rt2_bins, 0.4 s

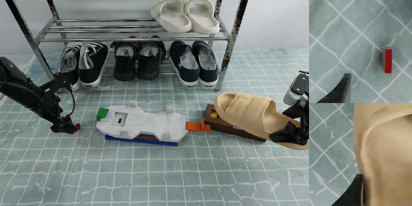R 295 -290 132, 29 33 -90, 75 -66 0, 84. L 369 306 74, 21 -24 -95, -75 -66 1, 94. Camera 2 35 527, 69 0 -72, -1 -100 0

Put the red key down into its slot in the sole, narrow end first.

0 138 167 129 126 129 167 95 128 128 128 128 128 128 4
